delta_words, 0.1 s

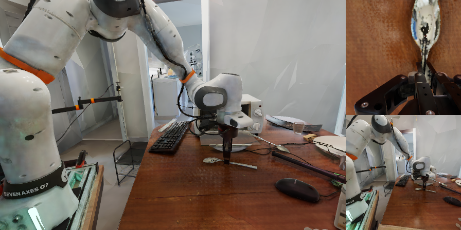R 194 384 612, -2 100 0, 34 0 94, 10. Camera 407, -2 28 96, 100 7 0

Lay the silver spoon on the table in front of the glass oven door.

R right 7 down 4 away 1 cw 1 tipright 1 close 10
